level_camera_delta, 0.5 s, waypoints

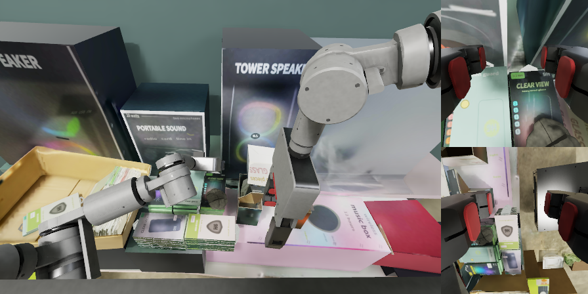R 160 544 275, 0 100 0, -12 0 -99, 106. L -49 665 608, 15 74 66, 98 -5 -17, 106. Base. Camera 803, 1 67 74, 100 -2 0

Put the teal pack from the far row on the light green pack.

R500500500500500500500 L501513498499500500500 B500500500
